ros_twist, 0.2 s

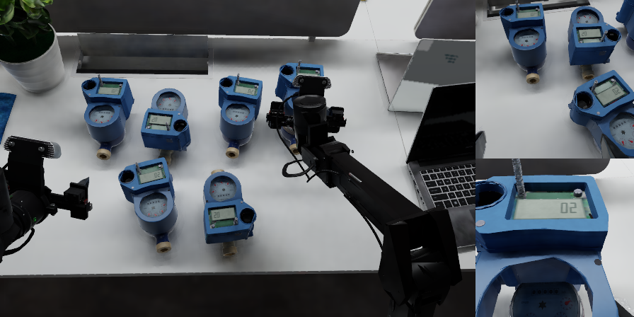R 566 -164 135, 87 -4 -49, -5 -100 -1, 87. L 302 283 249, 79 -13 -60, -16 -99 1, 81. Camera -1 0 871, 50 -2 -87, 3 -100 4

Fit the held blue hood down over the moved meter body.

right_twist: {linear: {x: 0.037, y: 0.001, z: -0.053}, angular: {x: 0.00, y: 0.00, z: 0.00}}
right_gripper: {position: 0.066}
left_twist: {linear: {x: 0.000, y: 0.000, z: 0.000}, angular: {x: 0.00, y: 0.00, z: 0.00}}
left_gripper: {position: 0.081}
